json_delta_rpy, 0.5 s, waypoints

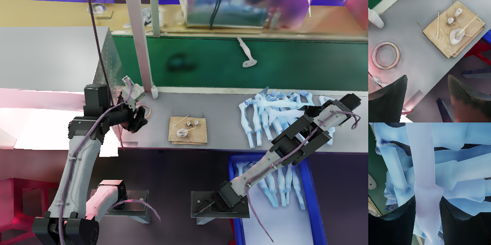R 375 -572 71, 55 -11 -83, -83 7 -56, 32. L 258 113 217, 58 -59 -56, -70 -71 1, 56. Camera -128 -36 885, 48 -1 -88, 2 -100 2

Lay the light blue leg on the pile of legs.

{"right": {"position": {"x": 5.2, "y": -0.3, "z": 3.1}, "rotation": {"roll": 0.1, "pitch": 0.1, "yaw": 0.0}, "grip": 0.58}, "left": {"position": {"x": 0.2, "y": -0.2, "z": 0.2}, "rotation": {"roll": 0.0, "pitch": 0.0, "yaw": -0.1}}}
